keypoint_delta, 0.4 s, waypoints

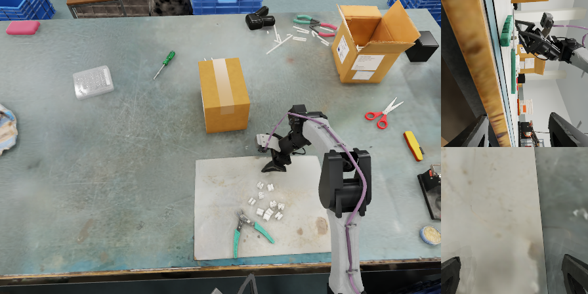R 144 838 448, -65 76 -8, -6 6 100, 80. L 76 848 67, 26 1 96, 4 -100 0, 47. Camera 862, -1 86 51, 100 1 0

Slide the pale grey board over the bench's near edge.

R502524496507503497507509487 L502512502500505500503496499
